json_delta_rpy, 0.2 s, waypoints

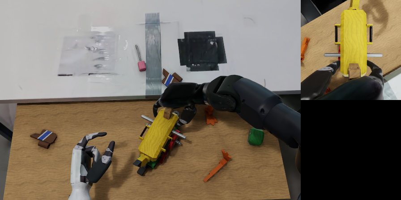R 459 -53 51, -32 14 -94, 44 90 -2, 56, tips 0 95 172, 1 167 187, -13 98 116, -31 103 119, -51 105 116. L 369 95 143, 65 -62 44, 71 70 -7, 24, tips 37 93 173, 37 135 184, 37 94 119, 53 96 115, 70 102 112. Camera 126 -17 905, 42 2 -91, 4 -100 0

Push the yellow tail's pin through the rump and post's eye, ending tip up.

{"right": {"rotation": {"roll": 0.1, "pitch": 0.2, "yaw": 0.8}, "grip": 0.12, "thumb": {"thumb_x": 0.3, "thumb_y": -1.3, "thumb_z": 0.4}, "index": {"index_x": 0.0, "index_y": -0.2, "index_z": 0.0}}, "left": {"position": {"x": 0.4, "y": -0.6, "z": -0.1}, "rotation": {"roll": 0.0, "pitch": -0.1, "yaw": -0.1}, "grip": 0.33, "index": {"index_x": 0.0, "index_y": -1.0, "index_z": -0.3}, "little": {"little_x": -0.1, "little_y": 0.0, "little_z": -0.2}}}
